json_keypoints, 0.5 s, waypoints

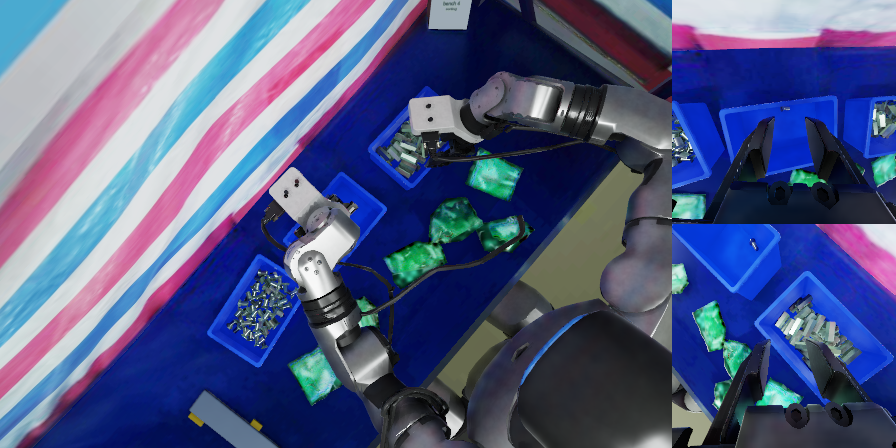R 294 -171 80, 20 46 -86, 74 -65 -17, 38. L 348 11 78, 32 -18 -93, -3 -98 18, 33. Camera 236 95 890, 10 -10 -99, -72 -70 0
{"right": {"points": [270.0, -226.2, 184.0, 272.3, -152.0, 85.2, 315.8, -189.8, 75.1]}, "left": {"points": [309.8, 32.1, 189.9, 347.7, -15.3, 83.1, 349.2, 36.4, 73.5]}}

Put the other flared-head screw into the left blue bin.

{"right": {"points": [165.2, -234.5, 178.5, 173.2, -151.7, 84.8, 225.6, -200.1, 74.3]}, "left": {"points": [308.1, 28.2, 190.7, 345.6, -18.9, 83.9, 348.2, 31.6, 74.8]}}
